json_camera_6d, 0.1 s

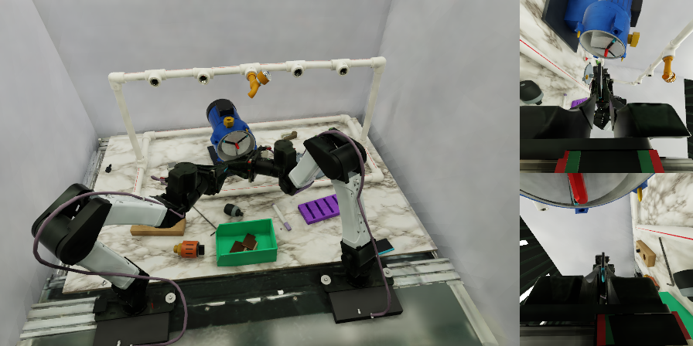R -100 -25 1051, -96 -18 21, -5 86 50, 6. L -117 -7 1007, 29 -49 82, 3 -86 -52, 26. Camera 886, 0 -72 -70
{"right": {"position": [-0.100, -0.025, 1.051], "rotation": [0.273, -0.469, 0.840, -0.053, 0.865, 0.500], "gripper": 0.006}, "left": {"position": [-0.117, -0.007, 1.007], "rotation": [-0.956, -0.174, 0.235, 0.029, -0.856, -0.516], "gripper": 0.026}}

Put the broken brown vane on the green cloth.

{"right": {"position": [-0.100, -0.025, 1.051], "rotation": [0.275, -0.469, 0.840, -0.054, 0.864, 0.500], "gripper": 0.000}, "left": {"position": [-0.118, -0.004, 1.013], "rotation": [-0.957, -0.174, 0.230, 0.034, -0.861, -0.508], "gripper": 0.027}}
